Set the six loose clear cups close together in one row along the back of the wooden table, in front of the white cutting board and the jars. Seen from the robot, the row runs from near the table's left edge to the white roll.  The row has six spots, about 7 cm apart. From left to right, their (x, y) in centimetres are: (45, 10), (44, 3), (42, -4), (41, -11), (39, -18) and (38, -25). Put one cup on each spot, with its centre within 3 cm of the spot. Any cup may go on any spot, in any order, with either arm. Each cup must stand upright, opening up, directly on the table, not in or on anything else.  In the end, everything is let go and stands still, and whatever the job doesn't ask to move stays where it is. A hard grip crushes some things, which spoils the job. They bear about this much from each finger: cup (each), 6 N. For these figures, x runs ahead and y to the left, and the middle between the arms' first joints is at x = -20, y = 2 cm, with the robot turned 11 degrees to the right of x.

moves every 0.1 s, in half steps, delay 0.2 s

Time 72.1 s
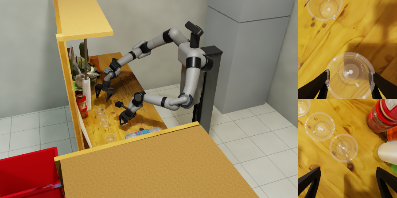C535 R417790663471588462411489545079e495718730 L457802614458589517552509585056e553736585

L432494483501498503500
L430498482499498504500
L433504486500498504500
L443508492
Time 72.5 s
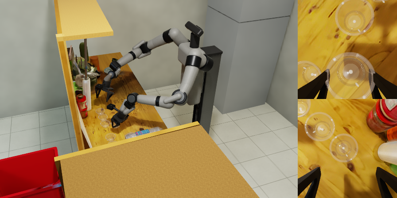C535 R417790663471588462411489545079e495718730 L444802607456589514548510587056e545734590

L458514497501500503500
L471518504
L479520509
L485518507
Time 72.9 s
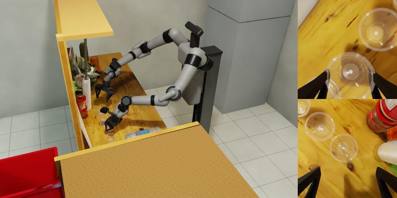C535 R417790663471588462411489545079e495718730 L435806603455588513546511588056e537732597

L489514507
L492512510
L493510512
L496510511
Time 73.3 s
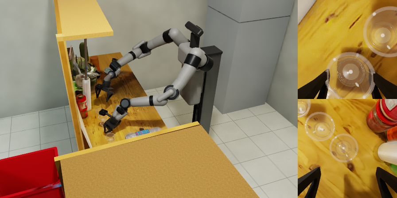C535 R417790663471588462411489545079e495718730 L433809602454588513546511588056e535733600

L497510509
L498510510
L499508508
L497506509
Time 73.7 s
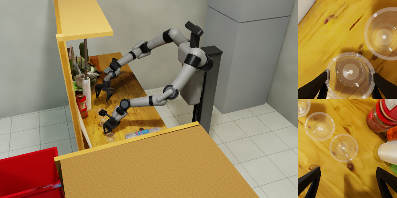C535 R417790663471588462411489545079e495718730 L433811602454588513546511588056e534733602

L497504509500502500524
L498502510500502500524
L497500509500504500515
L498500506
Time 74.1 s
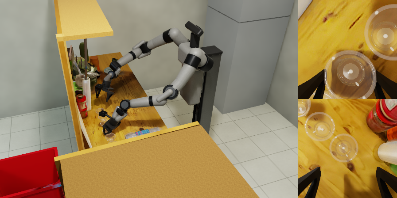C535 R417790663471588462411489545079e495718730 L433812603454588513546511588077e534733602

L497500507
L497498507
L498498506
hold
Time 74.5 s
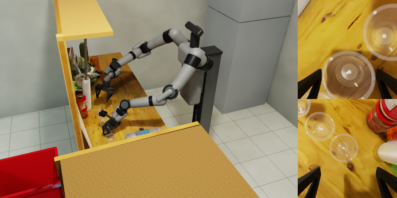C535 R417790663471588462411489545079e495718730 L433812603455588513547511588079e533733602

hold
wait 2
L498486499
L496472499
L500456500
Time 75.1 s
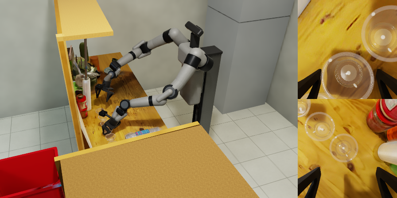C535 R417790663471588462411489545079e495718730 L433812604454588513547511588079e534733602

L505448498
L515430499
L525418501
L535412502
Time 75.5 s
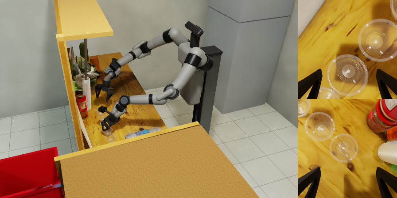C535 R417790663471588462411489545079e495718730 L433803605455588515548510587079e535731599

L542416501
L530456499
L514492492
L507508492
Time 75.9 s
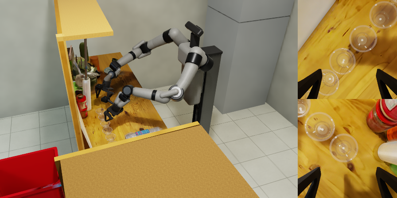C535 R417790663471588462411489545079e495718730 L438785607453587515548511587079e541727590

L506508496
L505506498
L505506498
L504506500
L503504499
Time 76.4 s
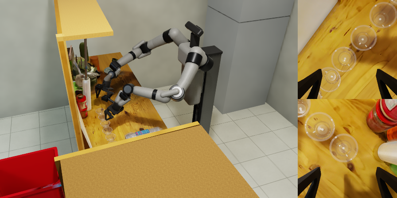C535 R417790663471588462411489545079e495718730 L438785607453587514548512587079e542726589

hold
hold
hold
hold
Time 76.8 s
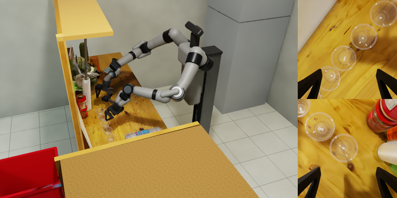C535 R417790663471588462411489545079e495718730 L439785606454588514547511587079e542726589

hold
hold
hold
hold
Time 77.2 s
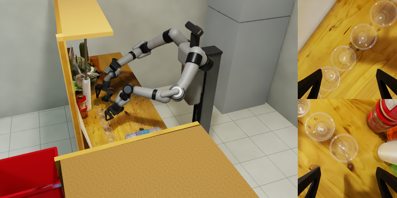C535 R417790663471588462411489545079e495718730 L439785606454588514547511587079e542726589

hold
hold
hold
hold
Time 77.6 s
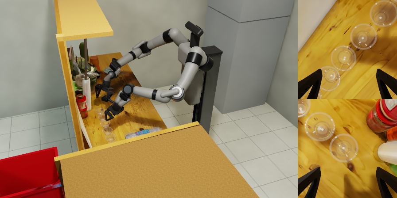C535 R417790663471588462411489545079e495718730 L439785606454588514547511587079e542726589

hold
hold
